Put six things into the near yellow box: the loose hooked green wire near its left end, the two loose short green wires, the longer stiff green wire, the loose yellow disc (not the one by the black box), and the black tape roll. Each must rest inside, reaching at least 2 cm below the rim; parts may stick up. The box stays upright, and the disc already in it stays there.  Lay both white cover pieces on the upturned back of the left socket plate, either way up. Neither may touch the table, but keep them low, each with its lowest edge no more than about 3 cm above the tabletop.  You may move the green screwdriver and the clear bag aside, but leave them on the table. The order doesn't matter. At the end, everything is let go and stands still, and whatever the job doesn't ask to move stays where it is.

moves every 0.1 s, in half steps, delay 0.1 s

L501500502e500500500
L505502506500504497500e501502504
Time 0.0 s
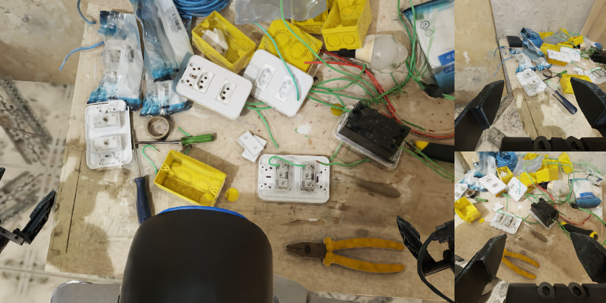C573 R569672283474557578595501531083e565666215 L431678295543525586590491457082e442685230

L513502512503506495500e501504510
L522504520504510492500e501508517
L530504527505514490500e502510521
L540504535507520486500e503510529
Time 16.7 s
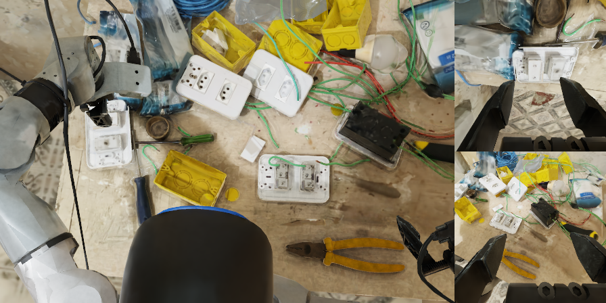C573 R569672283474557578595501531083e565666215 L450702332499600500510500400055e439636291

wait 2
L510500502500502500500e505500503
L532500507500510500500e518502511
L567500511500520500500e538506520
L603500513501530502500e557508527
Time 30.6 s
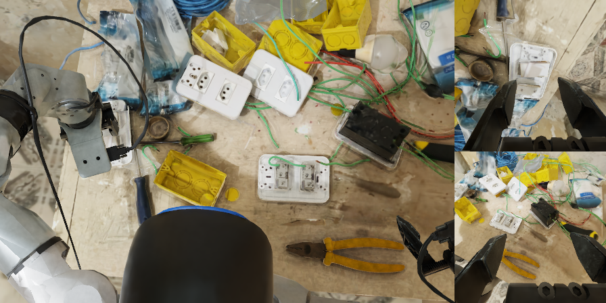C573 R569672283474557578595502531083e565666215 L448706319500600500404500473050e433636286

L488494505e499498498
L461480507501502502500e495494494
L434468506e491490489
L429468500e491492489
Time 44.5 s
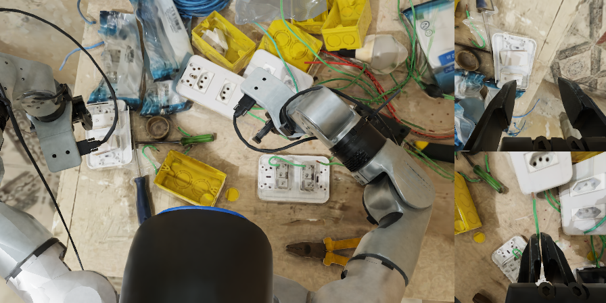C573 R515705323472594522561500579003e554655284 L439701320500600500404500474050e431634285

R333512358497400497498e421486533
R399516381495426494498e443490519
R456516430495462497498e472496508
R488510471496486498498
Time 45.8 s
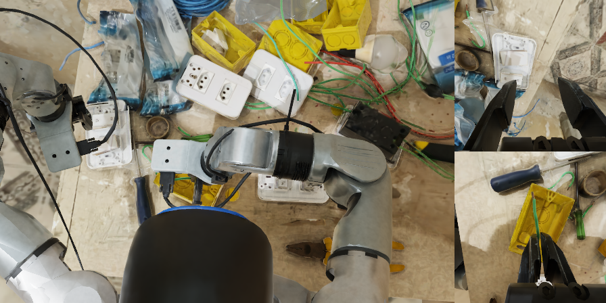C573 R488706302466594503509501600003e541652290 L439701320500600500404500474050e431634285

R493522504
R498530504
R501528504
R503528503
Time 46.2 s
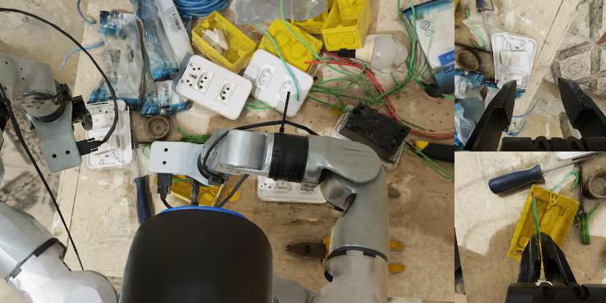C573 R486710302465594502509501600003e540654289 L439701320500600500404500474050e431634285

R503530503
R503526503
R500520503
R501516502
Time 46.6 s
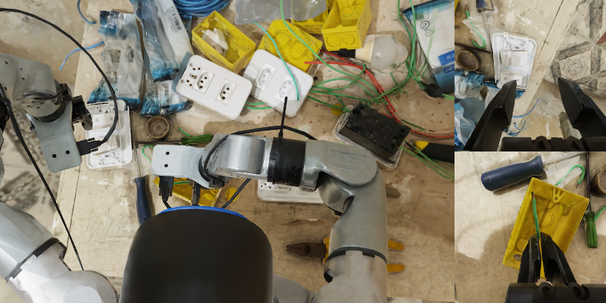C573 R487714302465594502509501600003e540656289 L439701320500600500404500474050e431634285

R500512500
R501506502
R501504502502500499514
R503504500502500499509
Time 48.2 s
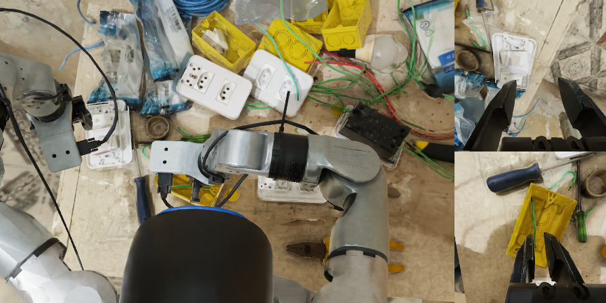C573 R487708302467594503509500600017e540653290 L439701320500600500404500474050e431634285

R499460498498502501514
R499472498
R497484500e503482503
R497492500e503486503
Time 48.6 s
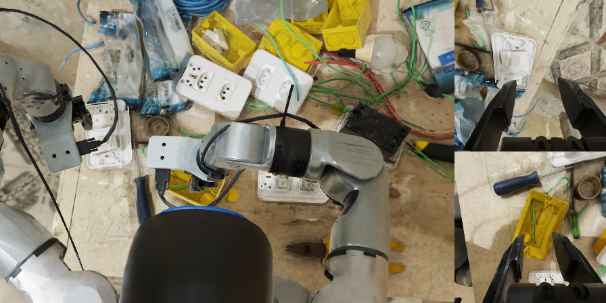C573 R487703302467594503510500600035e540650290 L439701320500600500404500474050e431634285

R497494500
hold
hold
hold
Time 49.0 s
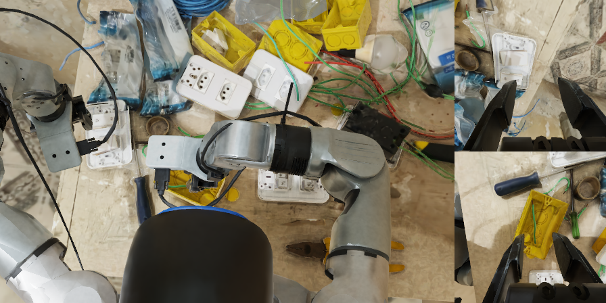C573 R487702302467594503510500600035e540649291 L439701320500600500404500474050e431634285

hold
hold
hold
hold
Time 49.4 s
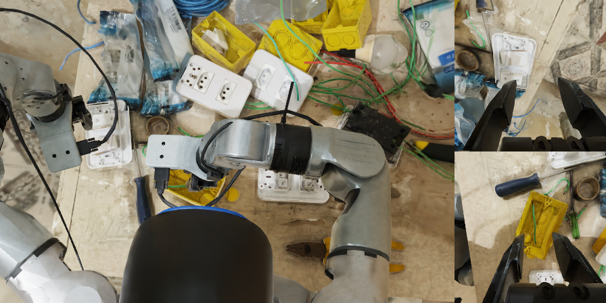C573 R487702302466594503510501600035e540649291 L439701320500600500404500474050e431634285

R504502499e504500499
R517506499499506496500e512500498
R533514493498512491500e519498497
R550520484496518485500e525500495
R563524478493520482500e530500493
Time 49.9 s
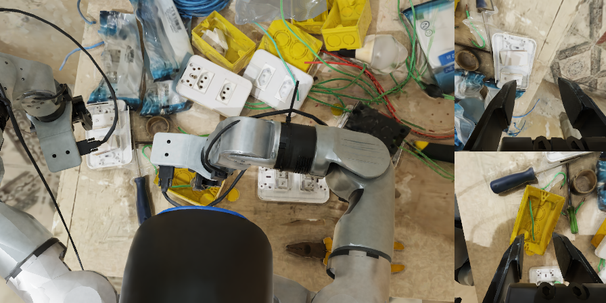C573 R490703303469595505515499599035e542648290 L439701320500600500404500474050e431634285

R568522472492518481500e530500493
R565520471492516481500e529500491
R554516470493512482500e523500493
R536512475492508488500e515502496
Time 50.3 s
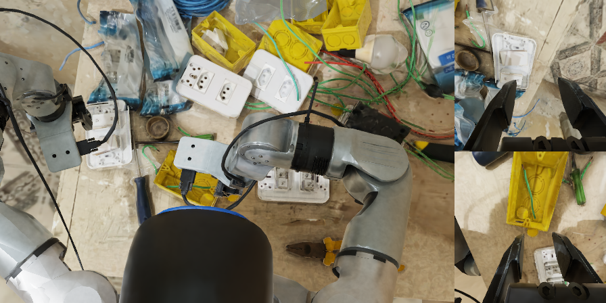C573 R501705300479598506527499596035e546648289 L439701320500600500404500474050e431634285

R520508480495502494500e510502497
R510506487
R505506490
R505506493
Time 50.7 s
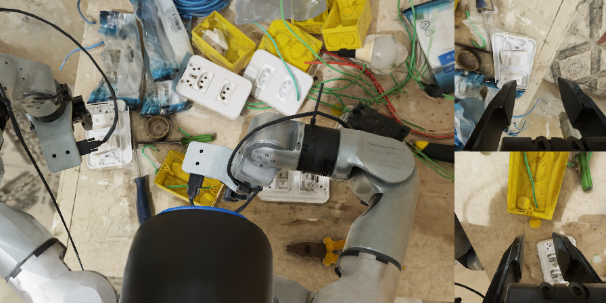C573 R504706298482598506528500596035e548647289 L439701320500600500404500474050e431634285

R505506493
R503504495
R502504496
hold
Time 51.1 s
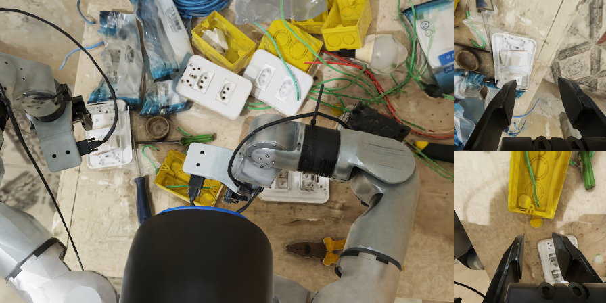C573 R504706298483598505528500596035e548648289 L439701320500600500404500474050e431634285

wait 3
R500512500
R500524503
R500532506
R499522508
R498522507e497498503
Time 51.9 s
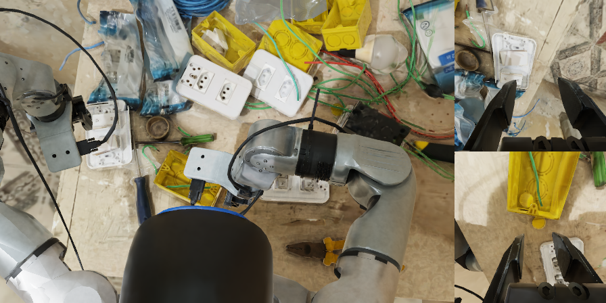C573 R504710297483599503528501596035e548650288 L439701320500600500404500474050e431634285

R498526507e496500501
R498532507
R498522507
R500522506
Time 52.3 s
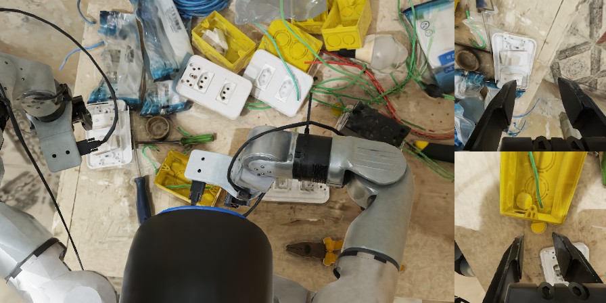C573 R504715298483599504528501596035e547651288 L439701320500600500404500474050e431634285

R498526504
R498524504
R498518504
R501514504
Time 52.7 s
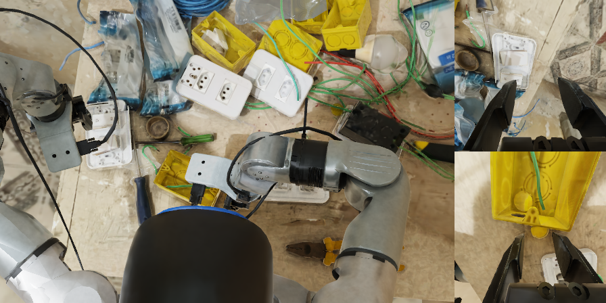C573 R504719298483599504528501596035e547653288 L439701320500600500404500474050e431634285

R500512503
R498508504
R498506504
R498504504
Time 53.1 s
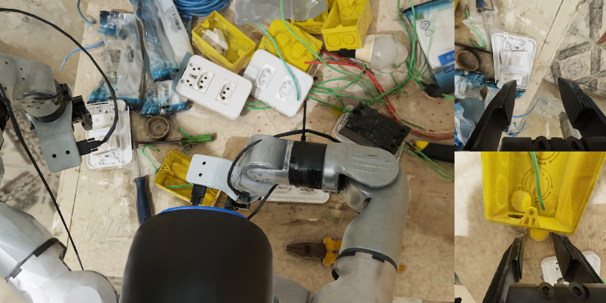C573 R504721298483599504528501596035e546654288 L439701320500600500404500474050e431634285

R500504503
R500504503
hold
hold
R501504502502500499479
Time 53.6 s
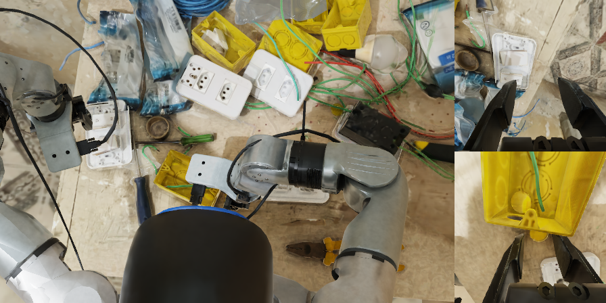C573 R504721298483598504528501596035e546654288 L439701320500600500404500474050e431634285

R501504502502500499479
R499502496498500501488
R499502496497500500491
R499502496497500500491
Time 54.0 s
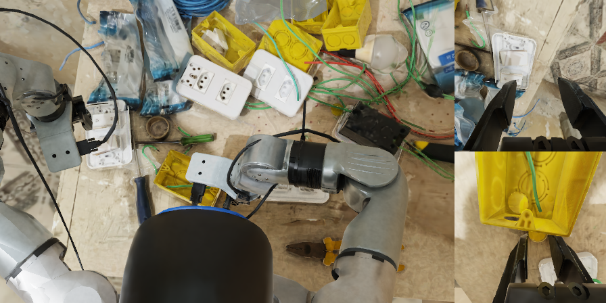C573 R504721299483598505529500596024e546654288 L439701320500600500404500474050e431634285

R499502496499500498491
R500490497
R500478497
R499468496
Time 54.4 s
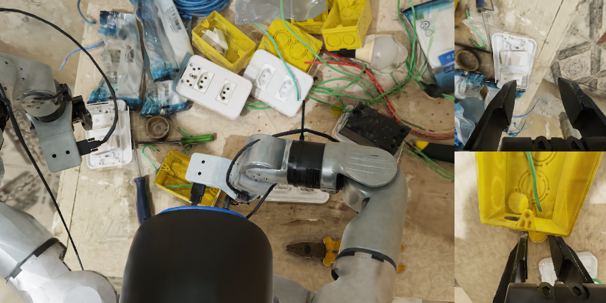C573 R504721298484599504528500596024e546654288 L439701320500600500404500474050e431634285

R497464505
R498462504
R498460504
R495458504
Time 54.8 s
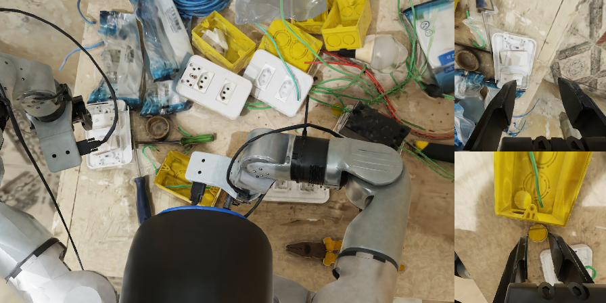C573 R505716298485599504528501596024e547652288 L439701320500600500404500474050e431634285

R495462504
R497474503
R498484504
R497490505
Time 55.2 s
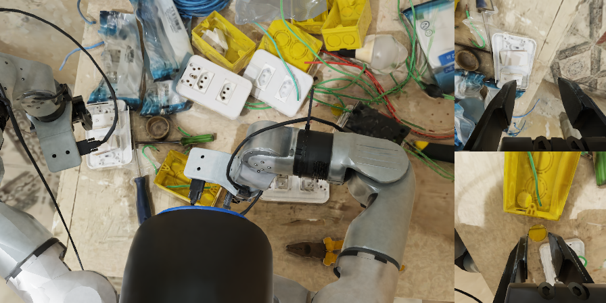C573 R505711297484599503528501596024e547649289 L439701320500600500404500474050e431634285

R497492505
R497492505
R497492505
R497494505
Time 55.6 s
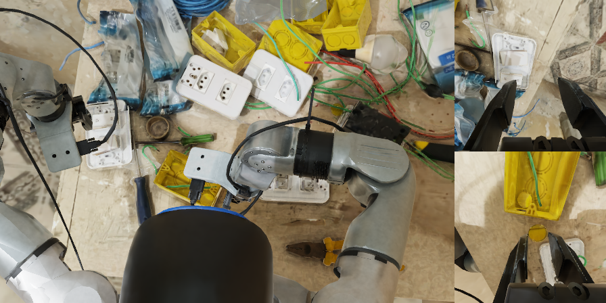C573 R504711298484599504529501596024e547649289 L439701320500600500404500474050e431634285

R498496504
hold
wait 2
R501488502
R501476502
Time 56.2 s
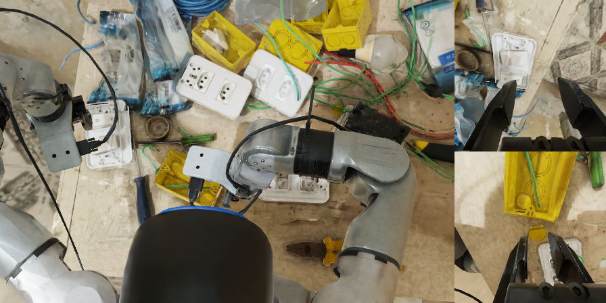C573 R504710298484599504529500596024e547648289 L439701320500600500404500474050e431634285

R502478499
R495484497498494501490
R492488496498490501490
R481486503500478500490
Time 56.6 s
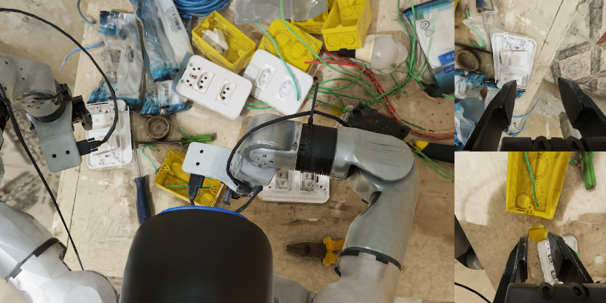C573 R504707298484599504528501596024e547646289 L439701320500600500404500474050e431634285

R474486506501466502490e475468511
R480492507503470500490e478470508
R482500507502470499490
R477502504499464498490
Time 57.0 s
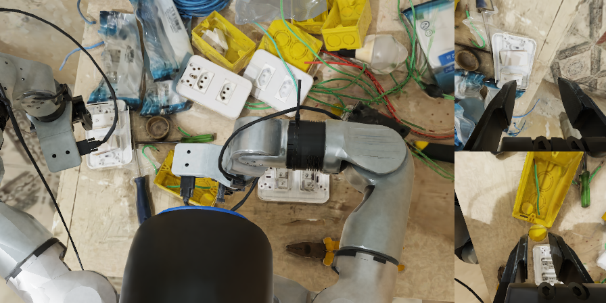C573 R500704299482598500510501600024e543641291 L439701320500600500404500474050e431634285

R480500507502472499490
R482502510503470500490
R478502508502466499490
R481502511503472500490
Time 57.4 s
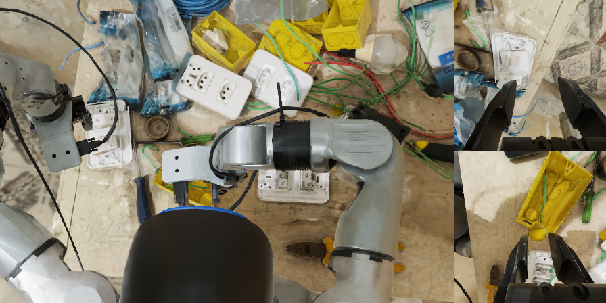C573 R496703299482598497493502600024e540638292 L439701320500600500404500474050e431634285

R481504511502470499490
R478506511502466499490
R483504511504472499490
R483504511503470500490
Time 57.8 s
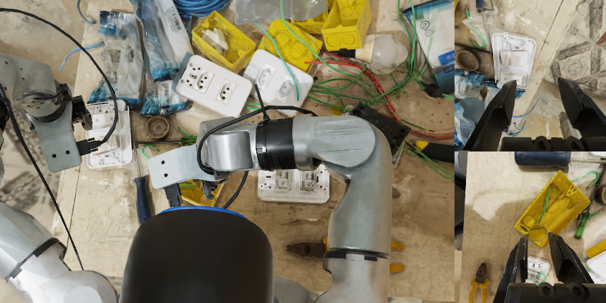C573 R491703300483598494474502597024e535636292 L439701320500600500404500474050e431634285

R479502512503466500490
R482500513503472500490
R481502511503470500490
R479502512502464499490
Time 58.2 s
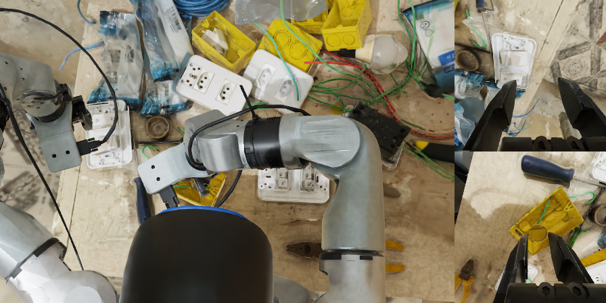C573 R488703300483598491458502591024e532636292 L439701320500600500404500474050e431634285

R482502513504470499490
R492506512504480499490
R498510510503488497490
R496520508503492497490
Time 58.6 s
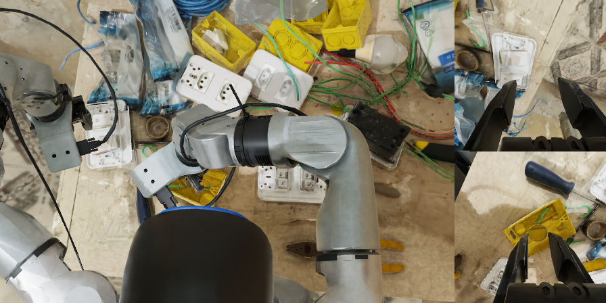C573 R485703301485598489444501583024e529636292 L439701320500600500404500474050e431634285

R501530507
R505536506
R505536506
R505534506
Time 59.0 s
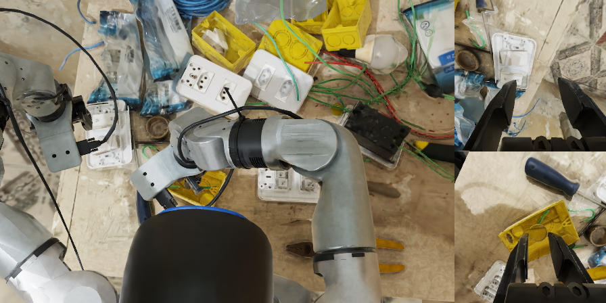C573 R484708301485598488443501582024e527639292 L439701320500600500404500474050e431634285

R505534506
R505524506
R504524505
R504526505
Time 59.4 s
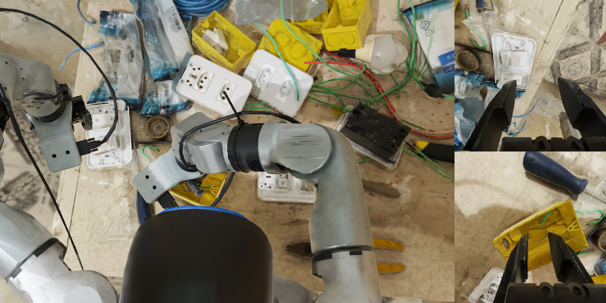C573 R484712301485598488443501582024e527642292 L439701320500600500404500474050e431634285

R504524505
R505516506
R504508505
R504506502502498499514
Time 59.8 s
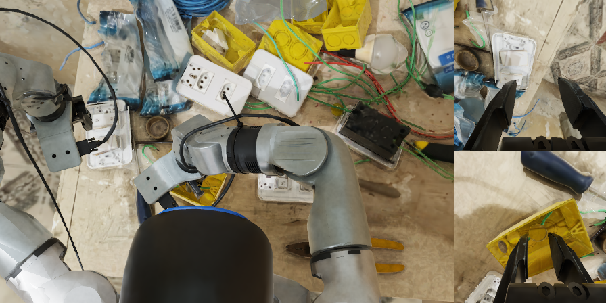C573 R484715301485598489443501582024e526644292 L439701320500600500404500474050e431634285

R504506502502498499508
R504506502502498499505
R504504502
hold
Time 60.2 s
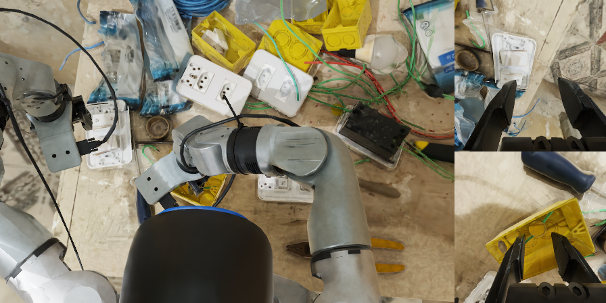C573 R484715302486598489442501582032e526644292 L439701320500600500404500474050e431634285

hold
R500490500
R500478500
R500466500
R497470500
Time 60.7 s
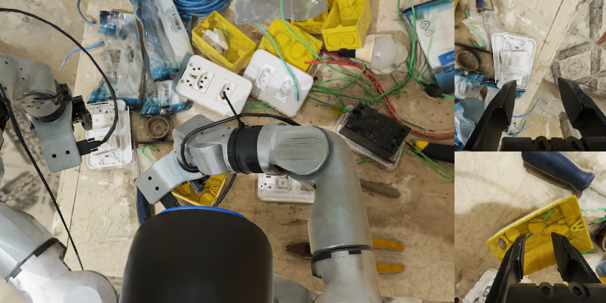C573 R485714302486599490442500581032e527643292 L439701320500600500404500474050e431634285

R497470497
R497468497
R497462497
R496472495
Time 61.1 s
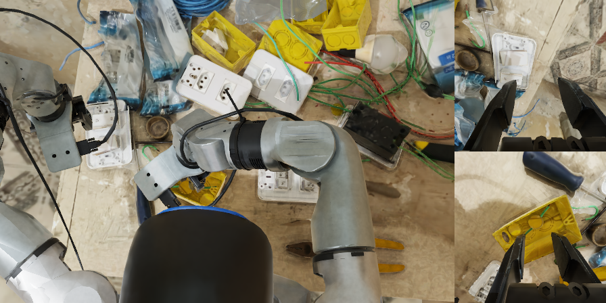C573 R485708302486599490441500581032e528639292 L439701320500600500404500474050e431634285

R496484495
R496492498
R497492500
R497492500
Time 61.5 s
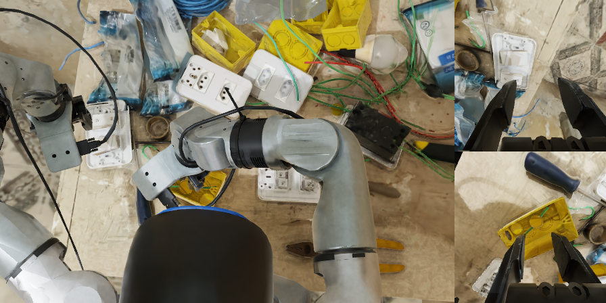C573 R485707302486599490441500581032e528638292 L439701320500600500404500474050e431634285

R498494501
hold
hold
hold
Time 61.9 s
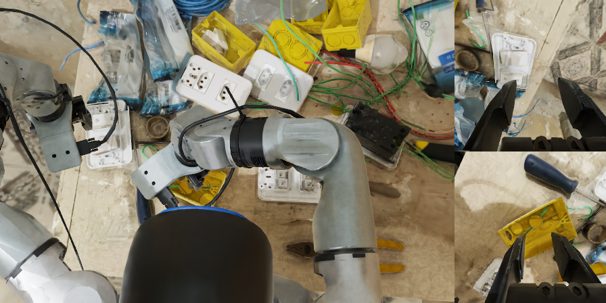C573 R485706302486598489442500581032e528638292 L439701320500600500404500474050e431634285

R496498508501504502500e500504500
R493498529503512503500e500512500
R492496559507526505500e497526500
R499498582510538505500e496538498
R511500593508550504500e495542497
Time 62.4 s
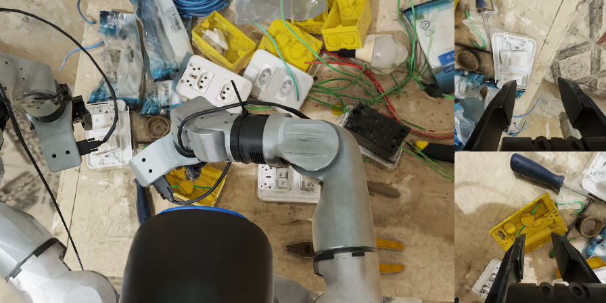C573 R483706307483598492450499587032e528640292 L439701320500600500404500474050e431634285

R529506590503558500500e493544495
R545512575497558497500e495540494
R552516555495552494500e496534495
R541514533495536494500e496522495
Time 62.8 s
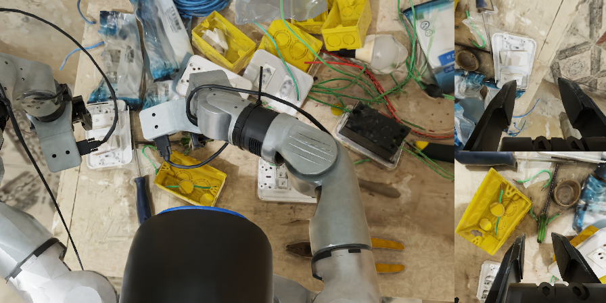C573 R488707321480598497481499598032e527647291 L439701320500600500404500474050e431634285

R523510517499518496500e497512497
R511506507
R506504500
R504504499
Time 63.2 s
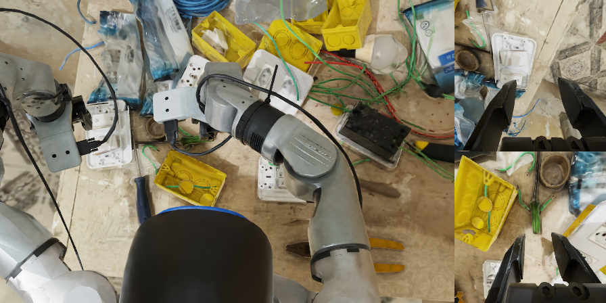C573 R492708324481598498493501600032e527649291 L439701320500600500404500474050e431634285

R503504500
R503504500
R503504500
hold
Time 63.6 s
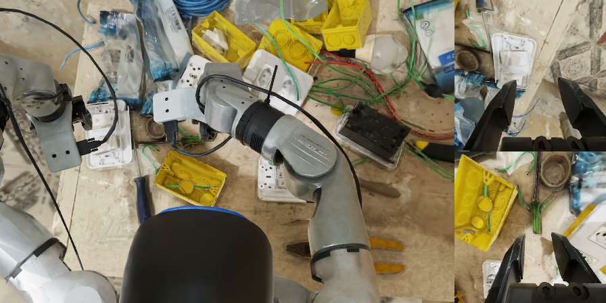C573 R492708324481598498493501600032e527649291 L439701320500600500404500474050e431634285

hold
hold
hold
hold
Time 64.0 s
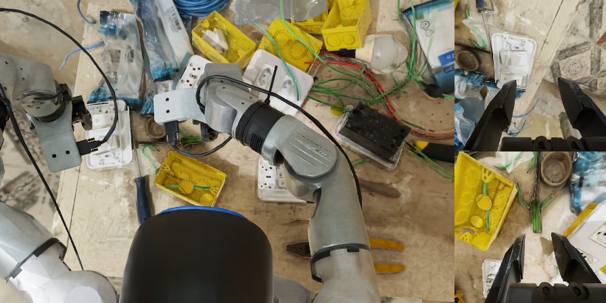C573 R492709324482598498493501600032e527650291 L439701320500600500404500474050e431634285

R499510498500496500500
R499518498500494500500
R500520500500494500500
R501518504502494499500
R501518504
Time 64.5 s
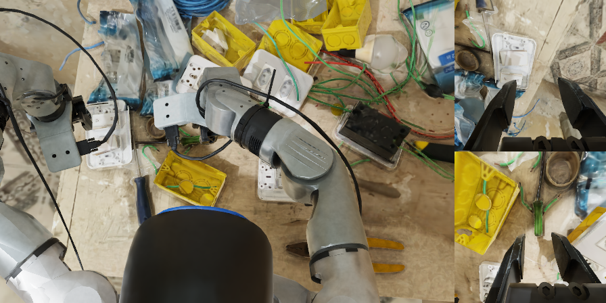C573 R492711323482598497490501599032e526651290 L439701320500600500404500474050e431634285

R503518503500496500500
R503516503500496500500
R503510503
R503508503
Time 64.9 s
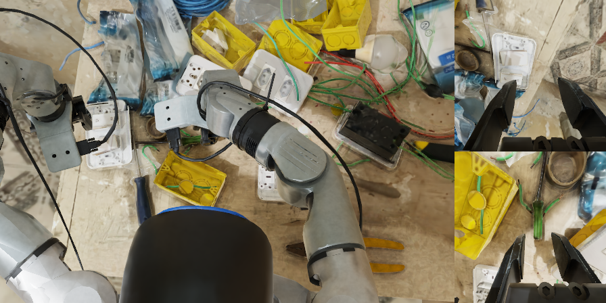C573 R492714324482598497487501599032e525653290 L439701320500600500404500474050e431634285

R503510500
R503512500
R501512502
R501510502
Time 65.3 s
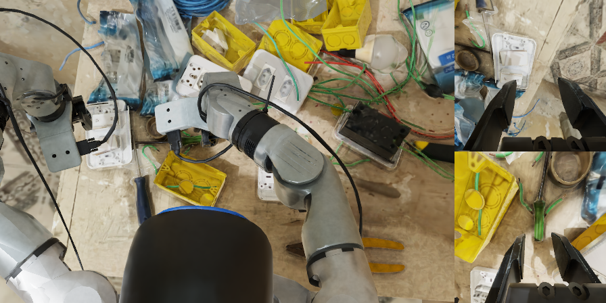C573 R492716323482598496486501599032e524654289 L439701320500600500404500474050e431634285

R503510503
R504512502
R503512503
R503508503
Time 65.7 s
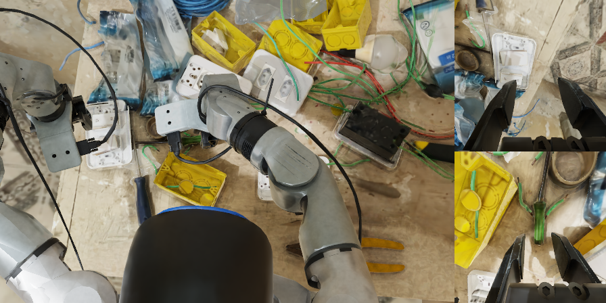C573 R492718323482598496486501599032e523655289 L439701320500600500404500474050e431634285

R503508503
R504510502
R503510500
R504508502
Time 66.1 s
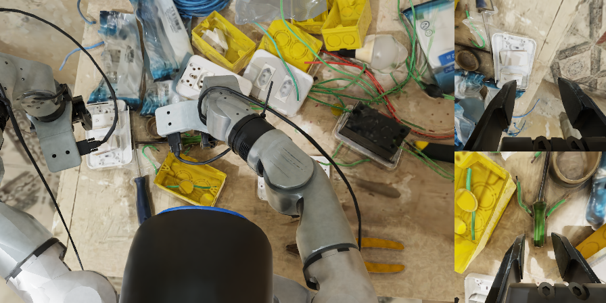C573 R491719323482598496486501599032e521656288 L439701320500600500404500474050e431634285

R504506502
R504504502
hold
R503502500502500499474
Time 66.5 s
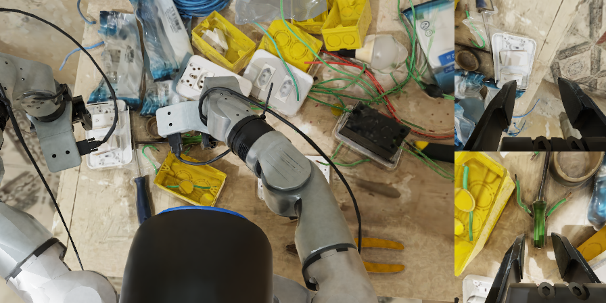C573 R492720324482598496486501599032e521656288 L439701320500600500404500474050e431634285

R503500500502500499474
R503500500502500499486
R503502500499500498492
R500502500500500500493
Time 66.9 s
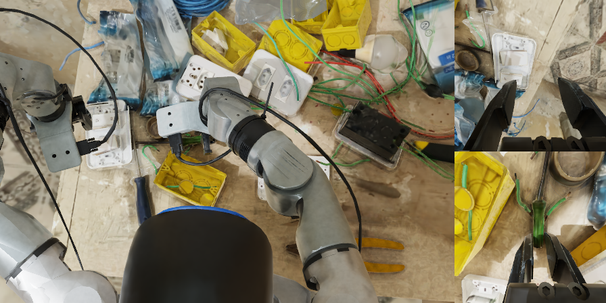C573 R492720324482598497486500599014e521656288 L439701320500600500404500474050e431634285

R501500502500500500492
hold
hold
hold
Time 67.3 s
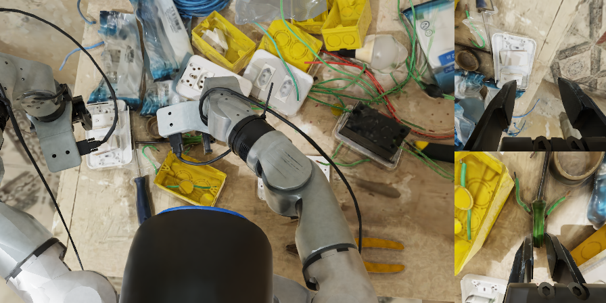C573 R492720324482598497486500599014e521656288 L439701320500600500404500474050e431634285

hold
R503500497
R507498499
R510498499
R510496499
R504488499
